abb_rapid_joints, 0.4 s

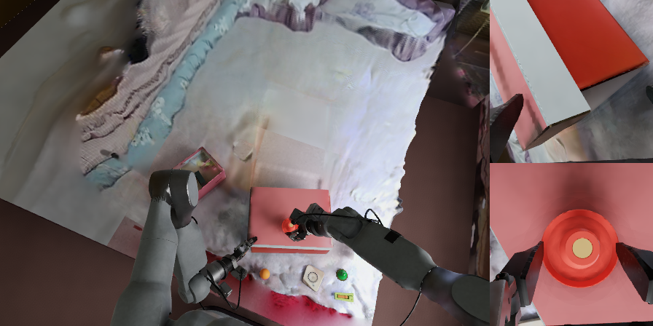R joints 42 56 -102 99 76 -26 -20, 450 -24 173, 7 40 -91, 98 -18 -1, 65. L joints -20 -71 138 -121 -53 34 -80, 347 95 98, 76 -34 -55, -49 25 -83, 100. Camera 120 29 1289, 41 17 -90, 38 -93 0
T_ROB_R: MoveAbsJ [41.5,55.7,-102.0,98.8,76.3,-26.0,-19.6], vmax, fine, tool0;
T_ROB_R: g_MoveTo 65.1;
T_ROB_L: MoveAbsJ [-20.1,-70.7,137.8,-121.1,-52.6,33.9,-79.7], vmax, fine, tool0;
T_ROB_L: g_MoveTo 100.4;

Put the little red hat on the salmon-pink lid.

T_ROB_R: MoveAbsJ [41.4,57.4,-103.6,97.7,77.0,-24.2,-18.9], vmax, fine, tool0;
T_ROB_R: g_MoveTo 49.1;
T_ROB_L: g_MoveTo 100.0;
